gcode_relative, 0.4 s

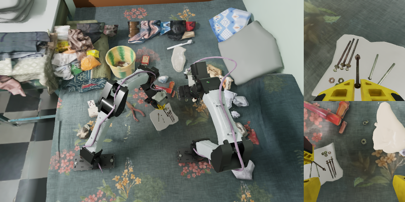R 256 -233 203, 40 4 -92, 10 -99 0, 84. L 260 -102 55, -57 -51 -65, -66 75 0, 6. Camera -169 -22 981, 45 -3 -89, -7 -100 -1

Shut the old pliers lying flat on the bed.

T1 G91 G1 X0.0 Y0.0 Z0.4 A0.0 B0.0 C0.0 S84.2
T2 G91 G1 X3.4 Y3.4 Z-11.7 A0.0 B0.0 C0.0 S2.7
